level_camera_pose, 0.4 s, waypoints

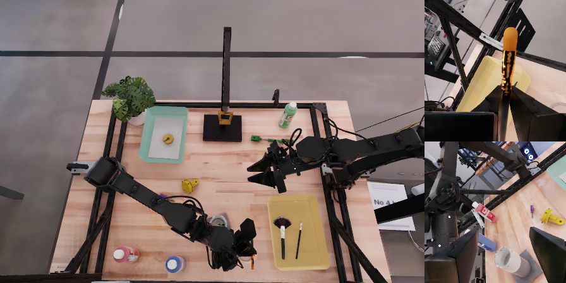R 108 733 237, -94 30 -15, 8 64 76, 49. L 108 827 29, 82 50 -28, -57 68 -46, 7. Camera 1025, -1 90 43, 100 1 0
R527683309406530485508564576049 L527707257582550472443568454007

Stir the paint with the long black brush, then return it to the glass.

R527683309406530485508564576050 L525712275581557515443582495000
